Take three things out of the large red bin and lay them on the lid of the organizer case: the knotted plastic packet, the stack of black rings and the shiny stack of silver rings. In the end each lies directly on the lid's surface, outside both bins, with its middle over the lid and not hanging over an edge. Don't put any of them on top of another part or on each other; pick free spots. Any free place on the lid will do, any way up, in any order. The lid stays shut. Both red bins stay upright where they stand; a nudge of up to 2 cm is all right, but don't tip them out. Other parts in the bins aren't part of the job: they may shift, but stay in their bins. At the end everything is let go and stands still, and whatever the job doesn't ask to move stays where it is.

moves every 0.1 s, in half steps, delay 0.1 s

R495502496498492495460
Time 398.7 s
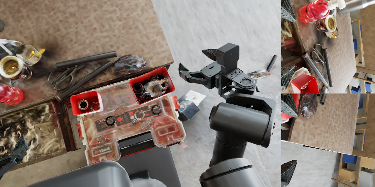C579 R539650321460558571587499550095e560640204 L386649252504556583600500496095e425613126

R492504493497484490460
R486510486495476485460
R482514480492468482460
R482512480492466480473
R485512482493466478483
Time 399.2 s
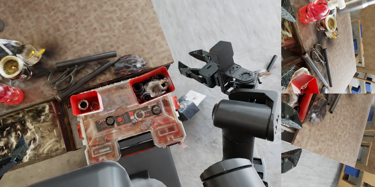C579 R535652318454567558573491568039e571636208 L386649252504556583600500496095e425613126

R482514479493466478493
R482514480493466478500
R482514480490464479500
R483512481493464478500
R485510484495466479500
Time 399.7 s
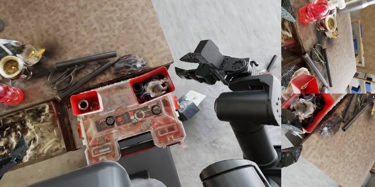C579 R530655313452579538546485588033e587626217 L386649252504556583600500496095e425613126

R482510480492466480500
R483510483493466478500e544448559
R485510484493466478500
R485510484493466478500
R485508484493466478500
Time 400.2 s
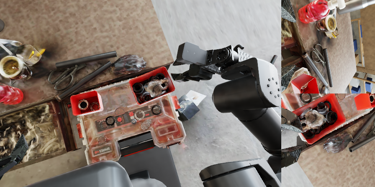C579 R526658307458589519515486598033e596614230 L386649252504556583600500496095e425613126

R485506484495464479500
R484506486494464481500
R484508486492466480500
R486506491494470481500
R492500499498480487500
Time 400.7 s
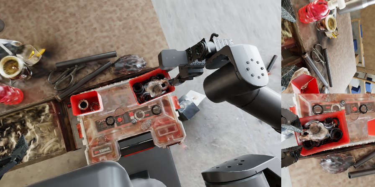C579 R521661302472596501483494598033e598605244 L386649252504556583600500496095e425613126

R492498499499484491500
R493500495499484491500
R492502497499486491500
R492502497499488491500
R492500497499490496500e496484522
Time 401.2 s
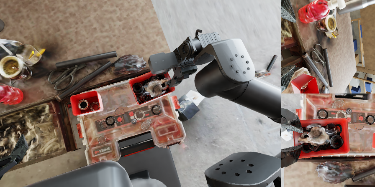C579 R520662301480598496470498595033e596602252 L386649252504556583600500496095e425613126

R492500497498490495500e498482523
R498500499499488491500
R496500501499490496500
R496498501
hold
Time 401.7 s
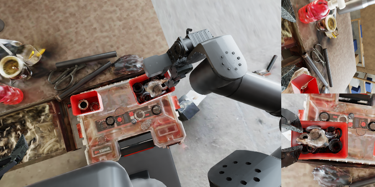C579 R519662300484598494463500593033e595601256 L386649252504556583600500496095e425613126

hold
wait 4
R500520506
R500538511
R500554506
R499562502
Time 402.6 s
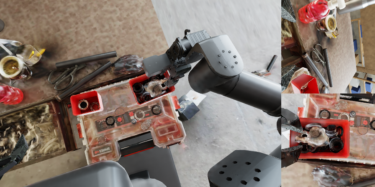C579 R518668302484598494462500593033e594603255 L386649252504556583600500496095e425613126

R501550498
R501534498e500502500
R502524501e500498500
R504520501
R504512501501500498467
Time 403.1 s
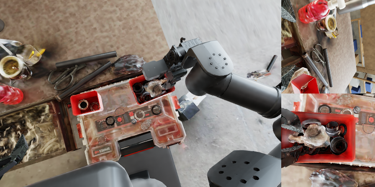C579 R518677301484598493462500593033e593605255 L386649252504556583600500496095e425613126

R500506500500498500467
R499500502502500501478
R501500503502500501480
R501500503500500500480
R501500503500500500480
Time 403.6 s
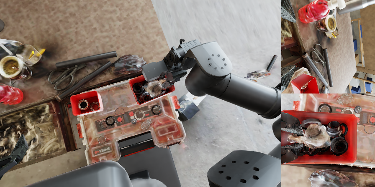C579 R518678301484598493462500592021e594605255 L386649252504556583600500496095e425613126

R501482503
R502464501
R501438503
R499420504
R498418506
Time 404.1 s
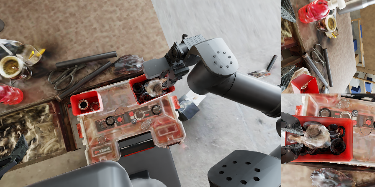C579 R518668301484598492462501592021e594602256 L386649252504556583600500496095e425613126

R498422506
R500454506
R499482508e502484507
R500498500e502488505
hold
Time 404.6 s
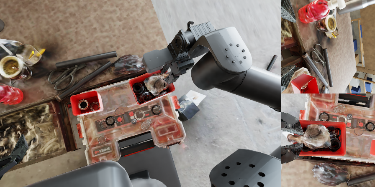C579 R518658301484598493462500592021e594598259 L386649252504556583600500496095e425613126

hold
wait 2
R472500494496500499490
R447500489492498497490
R423498489492496499490
R422496493492496499490e437510562
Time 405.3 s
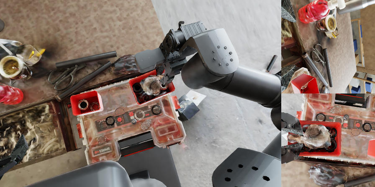C579 R511658299486598488462505592021e588601264 L386649252504556583600500496095e425613126

R419496489492496499490e436498564
R451492501
R448494496498496499490
R439500493492496497490
R424502487490494498490e430488551
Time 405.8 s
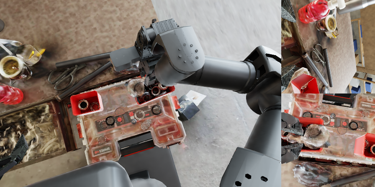C579 R495658297488597481460512591021e574603275 L386649252504556583600500496095e425613126

R448498496e458476538
R453500500498498499490
R441514493492498497490
R428520487489496496490
R452512491494496498490e454484526
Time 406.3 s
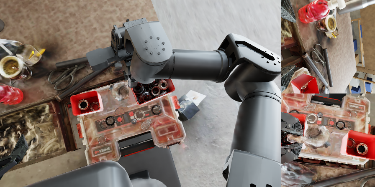C579 R480661295490596474458520589021e560603283 L386649252504556583600500496095e425613126

R467528492492496499490e468484518
R471546502491496497490
R465562496487496495490
R477566492487496495490
R494564493489498496490e479510499
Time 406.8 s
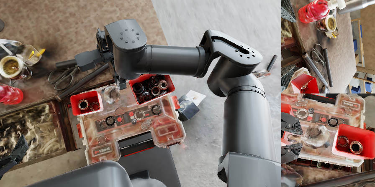C579 R472672293493594465456528585021e550604286 L386649252504556583600500496095e425613126

R501556496492498497490e489502500
R502540501496498499490
R500530500496498499490
R501528496
R499524496
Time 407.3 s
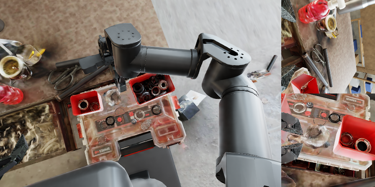C579 R472683293495592461455533583021e547606285 L386649252504556583600500496095e425613126

R499520497496500499490
R501516498e494494504
R501514496e496492505
R501510503
R501510503
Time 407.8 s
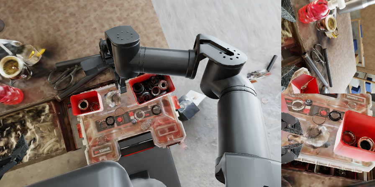C579 R472686293495591460456534583021e546606285 L386649252504556583600500496095e425613126

R500512500
R499510497
R499506497498498499516
R498504499500498500516
R501502498500500500513
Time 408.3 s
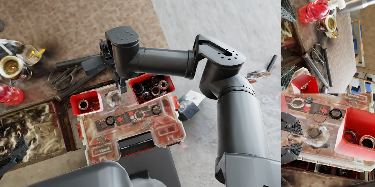C579 R472688293496591459455535582030e546607285 L386649252504556583600500496095e425613126

R500500500500500500506
hold
hold
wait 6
R500476500
R500452500
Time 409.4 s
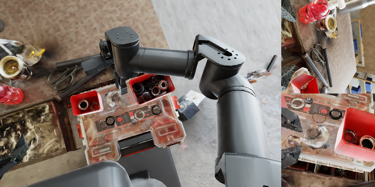C579 R473687293496591459456535583035e547605286 L386649252504556583600500496095e425613126

R497438501504484506500
R497438501509470510500
R502444501511464510487
R502448501509464510487
R508458501510466508490e521458512
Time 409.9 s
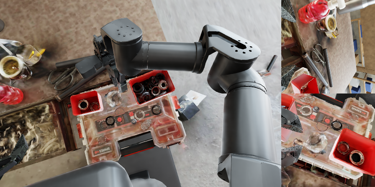C579 R472673293498594465435526571027e551599288 L386649252504556583600500496095e425613126

R512466502510466508500e526458510
R522472504510466508500
R526476503511466510500
R536482500509466510500
R542484502510468508500
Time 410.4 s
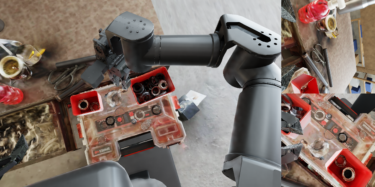C579 R477667293500596473413513548023e559591288 L386649252504556583600500496095e425613126

R550490503510468508500
R551492501510468508500
R536496500505482504500e536478490
R530498500503486503500e529480491
R530496500505484504500
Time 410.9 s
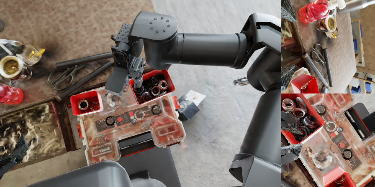C579 R487665294500598480404505528023e570587285 L386649252504556583600500496095e425613126

R532498501505486504500
R526498499503488503500
R520500499503492503500
R511500500
R510500497500494500500
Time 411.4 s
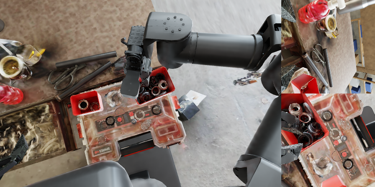C579 R493665295498599483402502520023e575585282 L386649252504556583600500496095e425613126

R510500497500492500500
R511500500502494501500
R513498500502496501500
R511498498501494503500
R510500497501494503500
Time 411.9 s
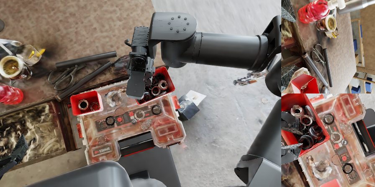C579 R495666295498599484401500514023e577585281 L386649252504556583600500496095e425613126

R505500498
hold
R499498496
R499498496
hold
hold
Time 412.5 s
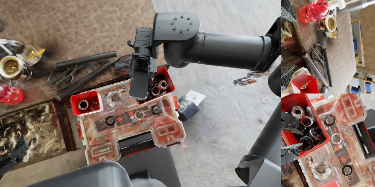C579 R496666294498599484401500513023e578585281 L386649252504556583600500496095e425613126

hold
R500524500
R500548500
R501554496
R499546496
R499536497
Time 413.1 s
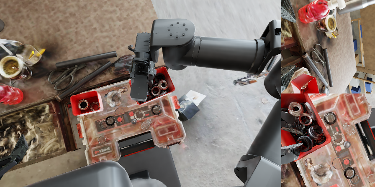C579 R496674295498599485401500513023e577587281 L386649252504556583600500496095e425613126

R499530496
R499516496500500500477
R501506498500500500477
R500502500500502500485
R500502500500502500490
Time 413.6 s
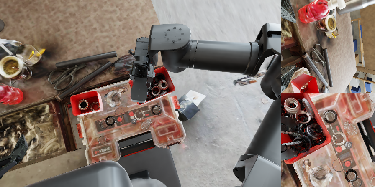C579 R496678294498599485401500513011e576589281 L386649252504556583600500496095e425613126

R500502500500500500490
R501502498500500500490
R501486498
R500472500
R499448504
R498430506
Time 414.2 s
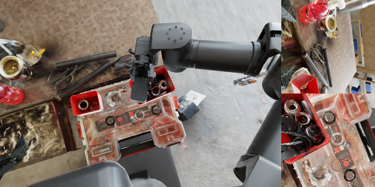C579 R497673293498599484401501513011e577587281 L386649252504556583600500496095e425613126

R497428508e510486497
R497432508e507488498
R497462503
R497486503
R499496502
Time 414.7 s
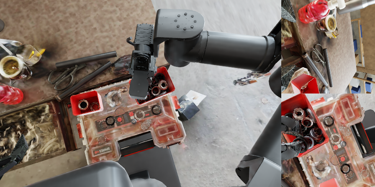C579 R496661294498599484401500513011e579584280 L386649252504556583600500496095e425613126

R499496502
R499496502
R499496502
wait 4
R490498486502508501490
R479496469504516501490
R469494450508522503490
R464492440509526503490
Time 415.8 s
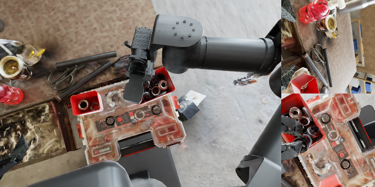C579 R493660290496599489403499526011e578585280 L386649252504556583600500496095e425613126

R474496450508516503490
R472500447508516503490
R466498443509528503490
R474500448503514503490
R485528467503514503490
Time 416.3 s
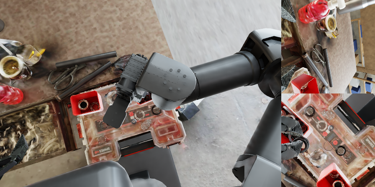C579 R485658278492600497410494544011e573590282 L386649252504556583600500496095e425613126

R490554486510530502490
R494572475508528501490
R497578478508526503490
R503556486504518501490
R503550486500508500490
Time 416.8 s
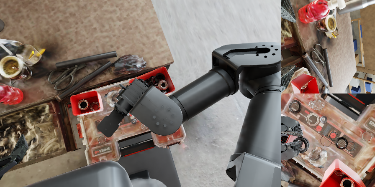C579 R484673276490599508425487564011e566599283 L386649252504556583600500496095e425613126

R499550497502508501490
R505550493501506498490
R502540494500504500490
R501530496500504500490e502530482
R501524498e502528482
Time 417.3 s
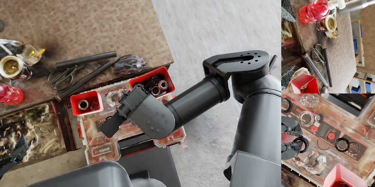C579 R484682277490599511428485568011e564605281 L386649252504556583600500496095e425613126

R500524494
R499520497
R498514499
R498512499
R498512499
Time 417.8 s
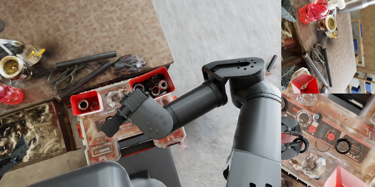C579 R484686276490599511429486569011e565608278 L386649252504556583600500496095e425613126

R499512497
R499512497e505516487
R499510497e505516487
R503508497500500500514
R503504499500500500511
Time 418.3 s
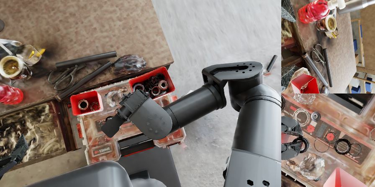C579 R484688276490599511429485568012e565610277 L386649252504556583600500496095e425613126

R502502501500500500509
hold
hold
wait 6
R500476500
R500450500
